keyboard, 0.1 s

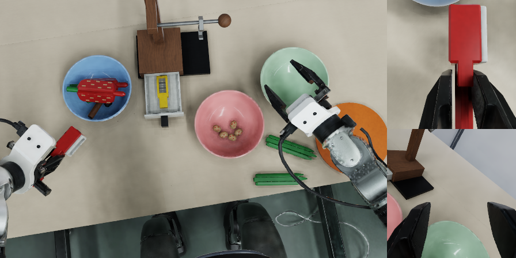R 153 677 218, -57 19 80, 67 -46 58, 55. L -255 757 95, 36 83 42, 78 -2 -63, 15. Camera 816, 0 98 19, 100 0 0

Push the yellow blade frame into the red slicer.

R> a17 f7 s1 k6 e3 j2 x18 L> x15
